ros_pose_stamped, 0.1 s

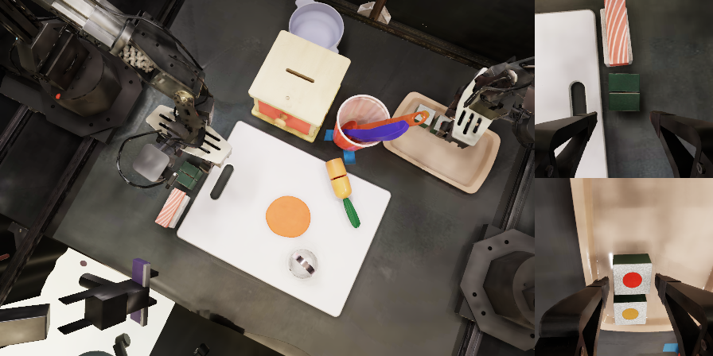R 248 -237 33, 1 0 -100, -100 5 -1, 44. L -52 193 50, -34 4 -94, 9 100 0, 57. Camera -137 -9 707, 18 8 -98, 43 -90 0
right_pose: {position: {x: 0.2483, y: -0.2370, z: 0.0326}, orientation: {x: -0.690, y: 0.724, z: -0.004, w: 0.001}}
right_gripper: {position: 0.0444}
left_pose: {position: {x: -0.0515, y: 0.1928, z: 0.0503}, orientation: {x: -0.046, y: -0.984, z: -0.010, w: 0.171}}
left_gripper: {position: 0.0566}

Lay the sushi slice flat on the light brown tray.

right_pose: {position: {x: 0.2481, y: -0.2370, z: 0.0325}, orientation: {x: -0.690, y: 0.724, z: -0.004, w: 0.001}}
right_gripper: {position: 0.0505}
left_pose: {position: {x: -0.0620, y: 0.1947, z: 0.0256}, orientation: {x: -0.051, y: -0.984, z: -0.010, w: 0.172}}
left_gripper: {position: 0.0576}
